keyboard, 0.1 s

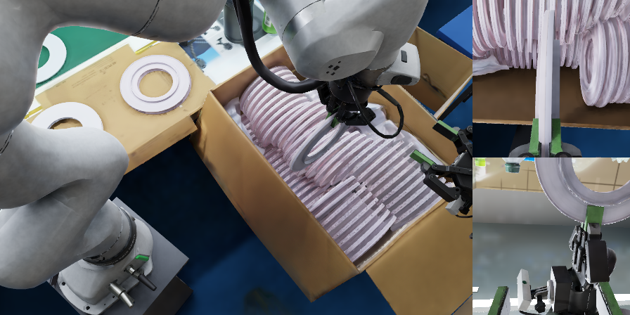R 357 605 315, -74 -1 68, -67 14 -73, 71. L 199 634 380, 1 100 3, 64 1 -76, 10. Camera 863, 0 91 42, 100 0 0

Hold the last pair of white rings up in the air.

R> a5 w5 L> a6 r9 w6 q1 x10
